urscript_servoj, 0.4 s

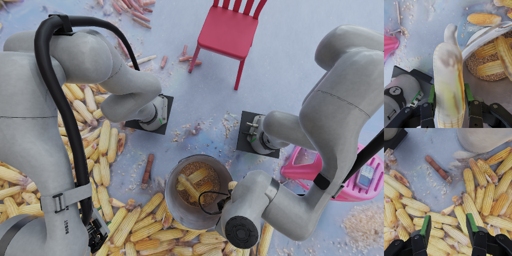R joints 49 -11 -46 -117 -2 95 -132, 452 -314 460, -24 9 -97, 65 75 -9, 58. L joints -8 -31 -25 -145 -4 107 -51, 297 157 399, -8 20 -98, 43 -88 -22, 44. Camera 212 -40 1145, -20 -4 -98, -21 98 0
servoj([0.8569, -0.1976, -0.8114, -2.0372, -0.0371, 1.6615, -2.2986]) # right
rq_move(93) # right
servoj([-0.1372, -0.5346, -0.4286, -2.5391, -0.0749, 1.8721, -0.8843]) # left
rq_move(131) # left

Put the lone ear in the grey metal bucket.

rq_move(91) # right
servoj([-0.1357, -0.3484, -0.6000, -2.3905, -0.1193, 1.8572, -1.2078]) # left
rq_move(244) # left
